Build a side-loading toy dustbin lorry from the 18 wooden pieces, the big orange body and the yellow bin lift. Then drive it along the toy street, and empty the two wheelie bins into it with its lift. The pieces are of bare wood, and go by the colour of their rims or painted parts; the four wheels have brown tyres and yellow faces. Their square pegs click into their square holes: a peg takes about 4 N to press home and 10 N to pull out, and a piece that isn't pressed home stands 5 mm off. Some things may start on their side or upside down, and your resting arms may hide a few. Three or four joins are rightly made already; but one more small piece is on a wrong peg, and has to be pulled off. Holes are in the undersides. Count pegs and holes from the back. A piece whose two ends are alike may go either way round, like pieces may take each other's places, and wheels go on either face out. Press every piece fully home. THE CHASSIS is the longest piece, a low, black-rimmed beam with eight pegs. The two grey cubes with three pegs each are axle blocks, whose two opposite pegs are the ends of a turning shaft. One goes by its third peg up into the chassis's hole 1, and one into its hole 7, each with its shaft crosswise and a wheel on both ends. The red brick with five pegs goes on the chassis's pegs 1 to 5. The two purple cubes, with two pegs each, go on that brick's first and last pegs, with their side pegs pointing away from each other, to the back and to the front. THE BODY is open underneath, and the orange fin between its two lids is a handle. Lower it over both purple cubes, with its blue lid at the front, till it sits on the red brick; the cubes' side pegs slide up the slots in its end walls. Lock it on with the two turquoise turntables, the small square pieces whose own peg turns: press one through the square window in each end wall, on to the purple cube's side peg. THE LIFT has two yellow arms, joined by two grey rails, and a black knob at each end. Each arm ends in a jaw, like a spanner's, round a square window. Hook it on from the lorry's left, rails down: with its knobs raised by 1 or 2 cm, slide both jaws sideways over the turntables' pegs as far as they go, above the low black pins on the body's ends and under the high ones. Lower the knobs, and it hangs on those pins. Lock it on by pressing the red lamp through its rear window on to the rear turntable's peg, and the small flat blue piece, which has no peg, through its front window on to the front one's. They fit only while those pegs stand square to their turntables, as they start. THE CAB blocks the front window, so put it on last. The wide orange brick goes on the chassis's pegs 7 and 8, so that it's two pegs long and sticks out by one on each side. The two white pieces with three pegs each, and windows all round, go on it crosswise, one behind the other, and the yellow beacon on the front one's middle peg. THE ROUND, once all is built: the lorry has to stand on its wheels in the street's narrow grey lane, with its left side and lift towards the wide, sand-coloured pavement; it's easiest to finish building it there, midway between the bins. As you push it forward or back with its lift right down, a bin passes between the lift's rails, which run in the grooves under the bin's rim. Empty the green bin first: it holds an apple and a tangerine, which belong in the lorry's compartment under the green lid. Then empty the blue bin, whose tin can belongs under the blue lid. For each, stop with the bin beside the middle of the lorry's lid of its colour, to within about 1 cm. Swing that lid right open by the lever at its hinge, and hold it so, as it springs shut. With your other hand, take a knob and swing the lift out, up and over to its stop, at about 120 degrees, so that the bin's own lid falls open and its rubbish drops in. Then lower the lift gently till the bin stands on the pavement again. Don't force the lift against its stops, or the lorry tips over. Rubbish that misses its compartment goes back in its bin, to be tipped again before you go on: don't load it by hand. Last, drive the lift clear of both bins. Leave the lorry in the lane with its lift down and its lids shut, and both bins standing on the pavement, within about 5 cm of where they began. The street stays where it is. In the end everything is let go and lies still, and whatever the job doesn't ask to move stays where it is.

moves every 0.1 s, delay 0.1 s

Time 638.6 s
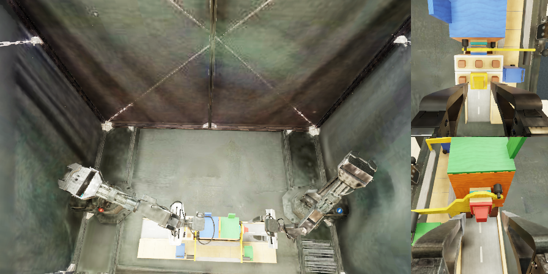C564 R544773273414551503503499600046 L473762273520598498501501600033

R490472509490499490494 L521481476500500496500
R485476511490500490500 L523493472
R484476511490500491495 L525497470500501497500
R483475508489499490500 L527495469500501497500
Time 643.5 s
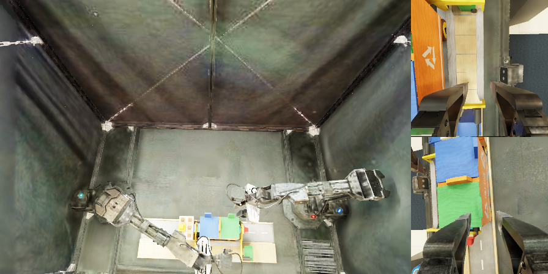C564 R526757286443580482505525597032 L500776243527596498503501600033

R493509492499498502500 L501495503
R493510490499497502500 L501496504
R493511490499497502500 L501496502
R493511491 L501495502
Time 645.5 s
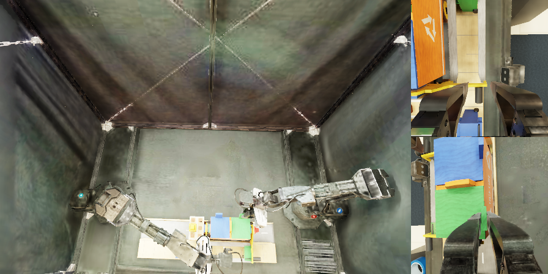C564 R536762283443579480502526596006 L500776244527596498502501600033

R514498497 L500495500
R514498496 L500495500
R511499497 L501494500
R509498497500499501495 L499496500
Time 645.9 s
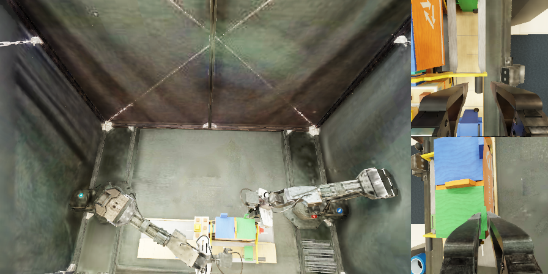C564 R540762283443579480502526596006 L500776244527596498502501600033

R508498497 L500495501
R508498497 L500495500
R507498497 L501494500
R508499497 L500495500
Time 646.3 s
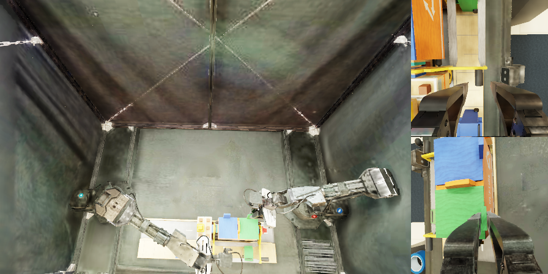C564 R543762283443580480502526597006 L500776244527596498502501600033

R505499498 L500495500
R502499497 L500496500
R500499497 L500495499
R499499497 L500494499
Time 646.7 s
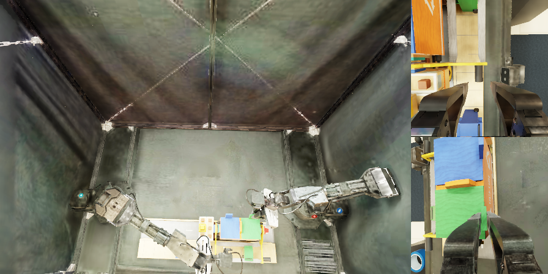C564 R545762283443580480502526597006 L500776244527596498502501600033

R499499497 L501494500
R500499497 L500495500
R499497497 L500495499
R500500497 L500495499
R499499497 L500496500
R499498497 L500497500
R500500497 L501496500
R499499497 L500497500
R499499497 L500496499
R499498497 L500497500
R499499497 L500496499
R499499497 L500496500
R499499497 L500496501
R499498498 L500496500
R499498497 L501496500
R499499497 L500497500
R500500497 L500496500
R499498497 L500498500
R499499497 L501496499
R499499497 L500497500
R499499497 L500496500
R499499499495500501495 L503506501501499500500
R499500500491500501495 L505516500501499502500
R499501500485500501495 L506523500
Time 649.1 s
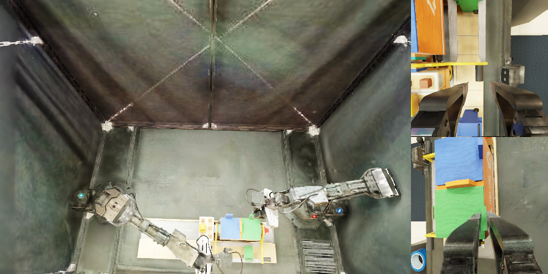C564 R545762283443579477502529596006 L501776244527596499502501600033

R499502501480501500495 L508527501
R499502500477501500495 L508528500
R498501501476501500495 L506527500
R498501500475501501495 L502520501
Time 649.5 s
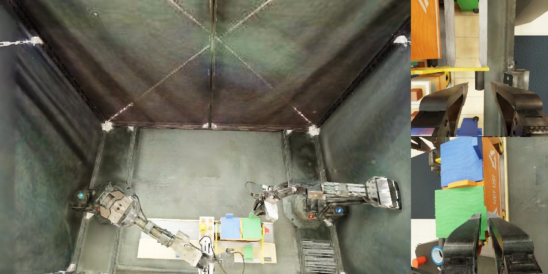C564 R545763284443571459501551586006 L503783244527596499501501600033

R499502501475501501495 L500513501
R499503500475501500495 L500511501501499502467
R500503499475500500495 L500509502501499502467
R499502500475500500495 L500505502501500501481
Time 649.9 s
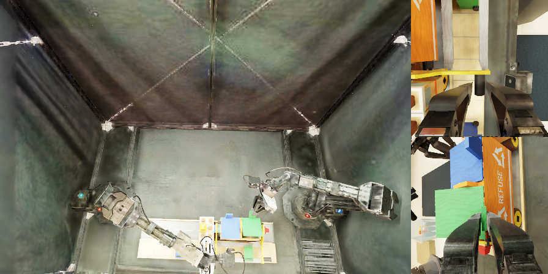C564 R545764285442557441501573569006 L503786244526597499501501600015

R500502500476500501495 L501504501501500501486
R500503499476500501495 L500504502501500501486
R501504499476500501495 L500504502501500501486
R501503499476500501495 L500504500
